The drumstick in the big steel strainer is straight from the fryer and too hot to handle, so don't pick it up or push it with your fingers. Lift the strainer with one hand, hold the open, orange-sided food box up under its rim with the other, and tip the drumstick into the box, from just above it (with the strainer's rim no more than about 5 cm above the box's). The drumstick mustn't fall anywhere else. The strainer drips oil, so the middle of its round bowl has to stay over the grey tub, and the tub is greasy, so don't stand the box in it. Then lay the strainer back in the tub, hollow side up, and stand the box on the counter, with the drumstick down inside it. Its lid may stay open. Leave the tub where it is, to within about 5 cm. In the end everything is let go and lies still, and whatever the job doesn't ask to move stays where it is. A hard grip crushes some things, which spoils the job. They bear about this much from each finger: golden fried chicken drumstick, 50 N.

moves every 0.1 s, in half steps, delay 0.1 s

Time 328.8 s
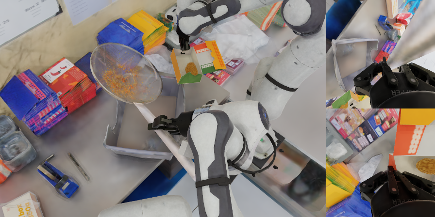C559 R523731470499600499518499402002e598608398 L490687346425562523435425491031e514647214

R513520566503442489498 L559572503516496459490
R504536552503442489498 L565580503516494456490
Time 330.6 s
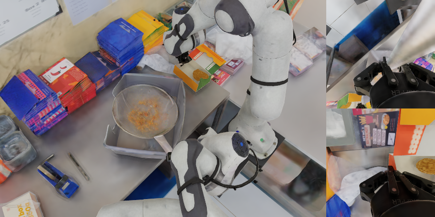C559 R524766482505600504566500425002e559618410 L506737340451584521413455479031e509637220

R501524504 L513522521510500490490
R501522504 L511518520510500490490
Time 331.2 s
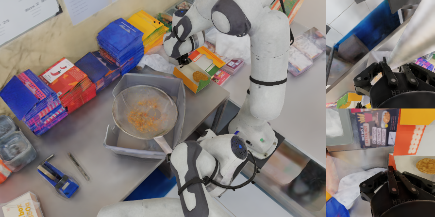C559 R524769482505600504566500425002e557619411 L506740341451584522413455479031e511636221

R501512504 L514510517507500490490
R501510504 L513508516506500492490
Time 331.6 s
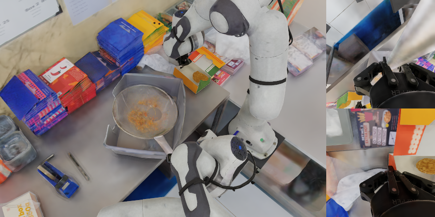C559 R524770483505600503567499425002e556620412 L506741341451584523413455478031e512636221

L511506511504500493490
L507502510503502494490
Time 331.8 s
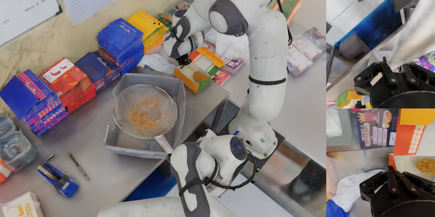C559 R524771483505600503567499426002e556620413 L507742342452585524413457477031e513637222

L504500507
L501498504
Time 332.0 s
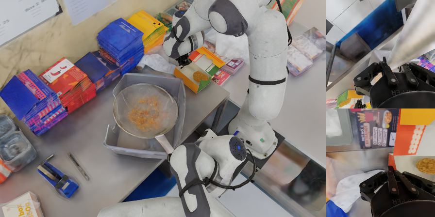C559 R524771483505600503567499426002e556620413 L508743343453585524412458477031e513637222

L500496503
L500496503
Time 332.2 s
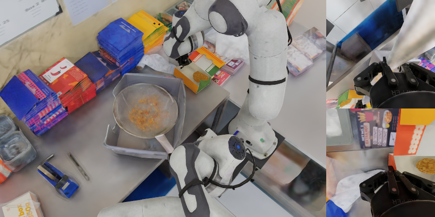C559 R524771483505600503567499426002e556620413 L508743343454585524412459477031e514637222

L499496501
L499496501
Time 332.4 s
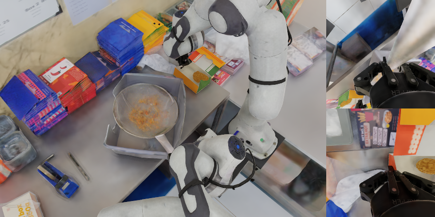C559 R524771483505600503567499426002e556620413 L508743343454586524412459478031e514637222

L499496501
L499496501
L499496501
L499496501
L499496501
L499496501
L499496501
hold
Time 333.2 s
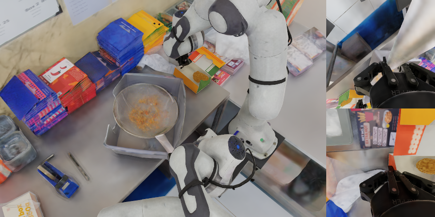C559 R524771483505600503567499426002e556620413 L508743343454586524411459478031e514637221

hold
hold
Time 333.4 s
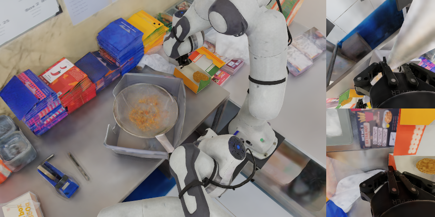C559 R524771483505600503567499426002e556620413 L508742343454585525411459478031e514638221

hold
hold
R500498497500502500514 L497500500500500500531
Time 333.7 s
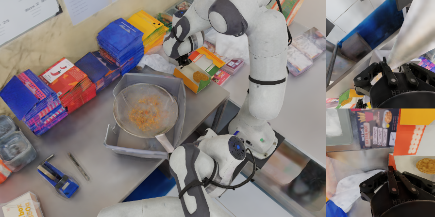C559 R524771483505600503567499426002e556620413 L508742343454585525411459478031e514638221

R500498497500502500511 L497500500500500500531
R500498497500502500511 L499500499500498500531
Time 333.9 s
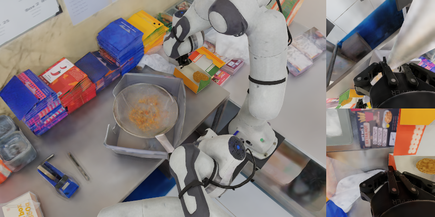C559 R524771483505600503567499426008e556620413 L508742343454585525411459478035e514638221

L497500497500498500522
L496504493497498500509
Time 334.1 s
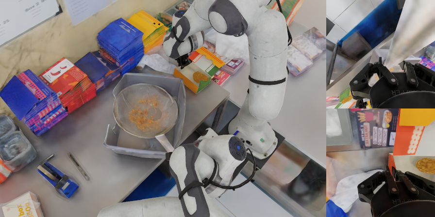C559 R524771483505600503567499426013e556620413 L508741344454585526411459478058e513638220

L497508492
L497508492
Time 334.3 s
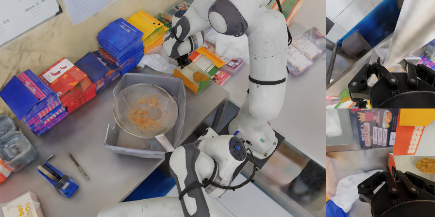C559 R524771483505600503567499426013e555620413 L508741344454585527411459478062e513639220

L500508492
L501506493
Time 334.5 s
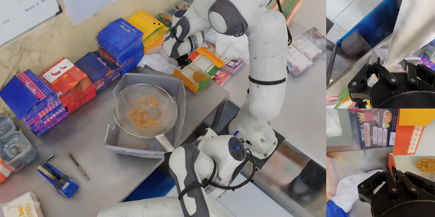C559 R524771483505600503567499426013e555620413 L507741344454585527412459477062e513639220

L501506493
L503506494
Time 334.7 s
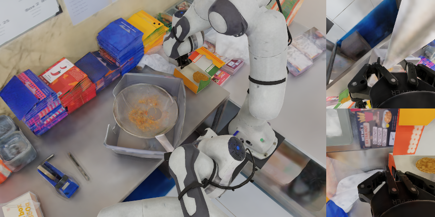C559 R524771483505600503567499425013e555620413 L507741344454585526412459477062e513639220

L503506494
R500486500 L508494500
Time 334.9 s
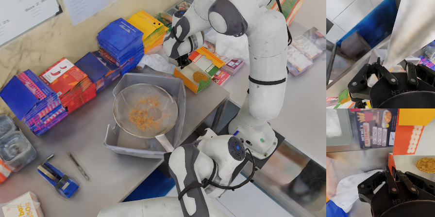C559 R524771483505600503567499425013e555620413 L507741344454585526412459477062e513639220

R499472501 L513482507
R497448503 L520460520
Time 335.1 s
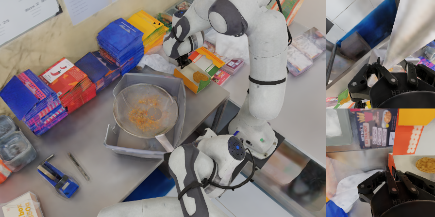C559 R524771483505600503566499425013e556620412 L507741343454585525412459477062e513639220

R496428504 L527440530
R496404504 L520416545
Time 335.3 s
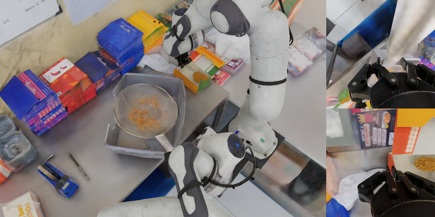C559 R524768483505600503566499425013e558619411 L508740344455586524411460477062e513638220

R496388504 L508398557
R499386504 L486392565503500506500
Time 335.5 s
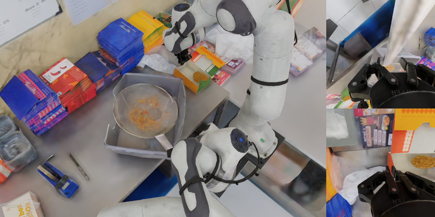C559 R523762483505600502566498425013e562616409 L511736345457587524410461478062e513637221

R499390504 L469392568504498507500
R499408507 L462406561504498507500e557528509
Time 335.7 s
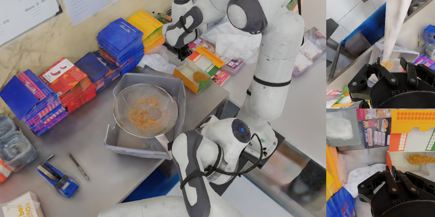C559 R523754483505600502566498425013e569613407 L511729349457587523410462479062e515637222

R499424510 L463420551504498507500e552526507
R500452511 L472440537504500510500
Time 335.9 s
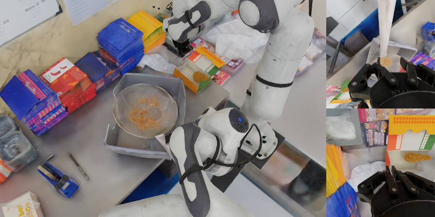C559 R523748483504600501566498425013e574611406 L509725352458588523410462479062e517637223

R500474514 L479456524504500510500
R501488516504496496500 L487468516504500510500
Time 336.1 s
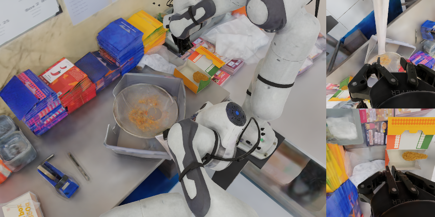C559 R523743482503600501566499425013e579610404 L507721355458588523410462478062e519638224

R501494516504496496500 L489472511504500510500
R500496517504496496500 L489472511504500510500
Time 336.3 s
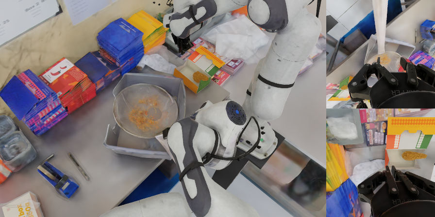C559 R523743482503600501566499425013e579610404 L507721356458588523410462478062e520638224

R500496517504496496500 L489472511506500508500
R500496517504498496500 L490476510504500507500
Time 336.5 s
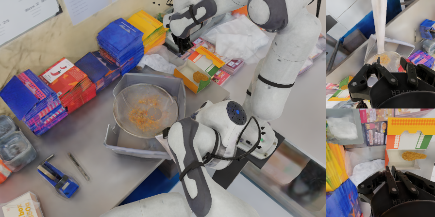C559 R523743482503600501566499425013e579610404 L506720356457587524410461479062e520638224

R500498514 L491482508503498506500
R501500510 L494492506
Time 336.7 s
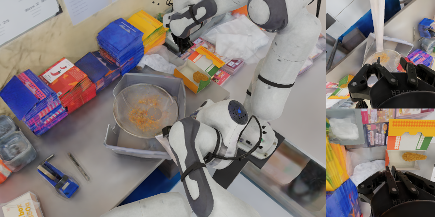C559 R523742483504600502567499426013e579610404 L506719356456586524411460478062e521639223

R500502506
R501504504 L501504501
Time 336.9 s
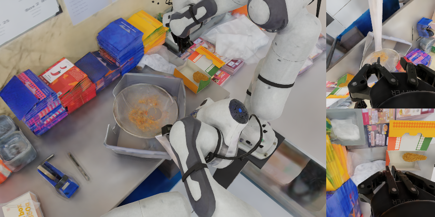C559 R523742484504600502567499426013e579610404 L505717357454585525412459477062e522641223

R501506504 L504506499
R501506504 L504506499
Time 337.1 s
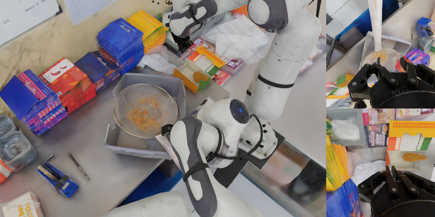C559 R523742484504600502567499426013e579610404 L505717357453585525412458477062e523641223

R500506503 L504504499
R500504503 L504504499
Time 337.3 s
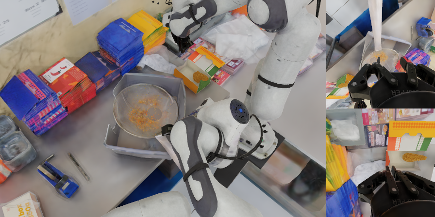C559 R523742484504600502567499426013e579610404 L505717357453585525412458477062e523641223

L504504499
L504504499
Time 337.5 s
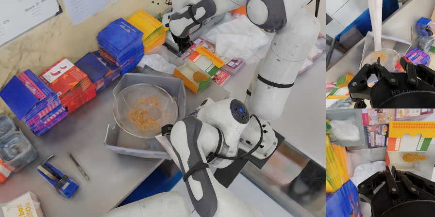C559 R523742484505600503567499426013e579610405 L505717357453585525412458477062e523641223

L504504499
L504504499
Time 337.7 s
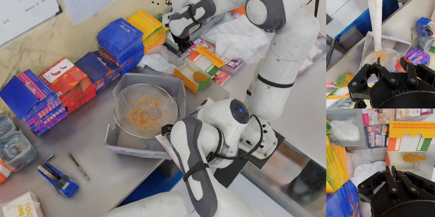C559 R523742484505600503567498426013e578610405 L505717357453585525412458477062e523641223

L504504499
L504504499
L504504499
L504504499
L504504499
L504504499
L504504499
L504504499
L504504499
L503502500
hold
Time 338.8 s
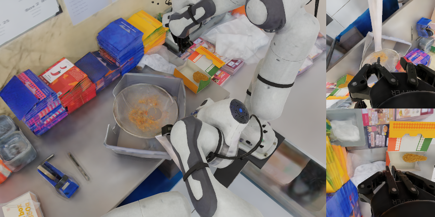C559 R523742484505600503567498426013e578610405 L505717357454585524412458478062e523641224

hold
hold
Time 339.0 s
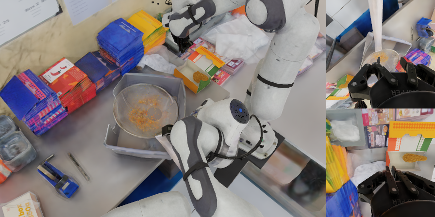C559 R523742484505600503567498426013e578610405 L505718357454585524412458478062e522640224

hold
hold
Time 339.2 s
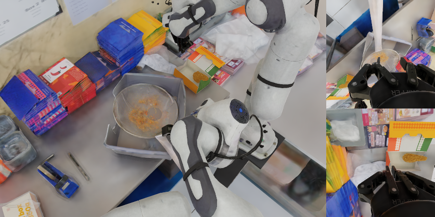C559 R523742484505600503567498426013e578610405 L505718357454585524412458478062e522640224

hold
hold
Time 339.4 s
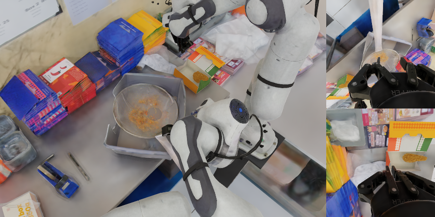C559 R523742484505600503567498426013e578610405 L505718357454585524412459477062e522640224

done
